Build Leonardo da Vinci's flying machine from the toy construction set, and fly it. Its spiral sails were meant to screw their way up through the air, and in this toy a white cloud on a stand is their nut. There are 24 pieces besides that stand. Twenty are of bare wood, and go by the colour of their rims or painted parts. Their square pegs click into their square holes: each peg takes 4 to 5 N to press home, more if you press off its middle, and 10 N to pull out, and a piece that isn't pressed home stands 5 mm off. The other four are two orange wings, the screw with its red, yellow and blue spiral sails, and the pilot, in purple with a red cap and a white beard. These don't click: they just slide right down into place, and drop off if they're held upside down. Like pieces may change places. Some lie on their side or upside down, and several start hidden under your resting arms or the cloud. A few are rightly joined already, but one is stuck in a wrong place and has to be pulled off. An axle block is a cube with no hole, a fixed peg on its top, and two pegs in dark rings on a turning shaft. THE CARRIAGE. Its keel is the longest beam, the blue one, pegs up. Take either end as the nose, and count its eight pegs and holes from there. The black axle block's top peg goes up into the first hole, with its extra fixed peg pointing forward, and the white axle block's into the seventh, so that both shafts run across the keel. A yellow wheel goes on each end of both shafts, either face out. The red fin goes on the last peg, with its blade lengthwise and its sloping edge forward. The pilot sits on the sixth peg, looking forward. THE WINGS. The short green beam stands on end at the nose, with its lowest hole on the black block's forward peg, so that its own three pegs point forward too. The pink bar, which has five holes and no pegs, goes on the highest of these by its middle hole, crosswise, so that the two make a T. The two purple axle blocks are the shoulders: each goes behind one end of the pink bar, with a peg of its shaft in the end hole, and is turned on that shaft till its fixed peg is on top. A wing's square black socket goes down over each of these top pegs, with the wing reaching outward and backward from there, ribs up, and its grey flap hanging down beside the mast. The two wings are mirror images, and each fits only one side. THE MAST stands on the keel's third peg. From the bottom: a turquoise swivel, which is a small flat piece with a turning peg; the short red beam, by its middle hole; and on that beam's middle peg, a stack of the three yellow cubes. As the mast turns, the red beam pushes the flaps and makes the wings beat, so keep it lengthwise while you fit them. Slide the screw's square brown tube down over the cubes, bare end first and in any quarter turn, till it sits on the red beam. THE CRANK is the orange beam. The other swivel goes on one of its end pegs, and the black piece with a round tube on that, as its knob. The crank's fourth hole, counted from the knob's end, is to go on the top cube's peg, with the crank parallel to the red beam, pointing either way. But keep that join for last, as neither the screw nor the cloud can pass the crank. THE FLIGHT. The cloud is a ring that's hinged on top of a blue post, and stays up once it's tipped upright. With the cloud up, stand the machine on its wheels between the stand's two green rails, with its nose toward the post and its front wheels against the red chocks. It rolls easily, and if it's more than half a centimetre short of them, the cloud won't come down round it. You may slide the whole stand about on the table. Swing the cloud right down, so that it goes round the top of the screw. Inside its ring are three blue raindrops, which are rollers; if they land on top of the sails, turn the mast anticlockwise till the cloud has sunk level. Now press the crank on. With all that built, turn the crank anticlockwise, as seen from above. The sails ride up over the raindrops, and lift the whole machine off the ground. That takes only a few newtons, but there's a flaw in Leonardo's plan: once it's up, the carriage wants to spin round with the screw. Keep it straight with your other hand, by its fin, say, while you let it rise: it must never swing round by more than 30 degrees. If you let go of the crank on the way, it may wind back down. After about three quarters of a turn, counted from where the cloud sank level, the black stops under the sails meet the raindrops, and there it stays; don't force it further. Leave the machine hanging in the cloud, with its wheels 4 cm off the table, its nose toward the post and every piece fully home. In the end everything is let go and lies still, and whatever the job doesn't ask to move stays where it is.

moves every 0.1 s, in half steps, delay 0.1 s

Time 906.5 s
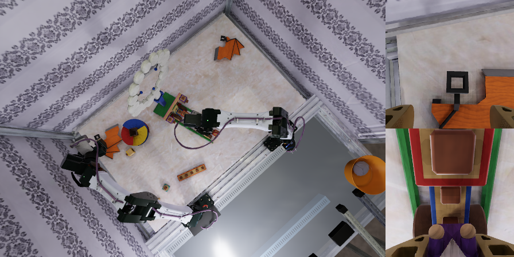C583 R515719276502600500551499586029 L370717257467571563589500546058

R499514507
R499514507
R499512507
R499512507
R499512507
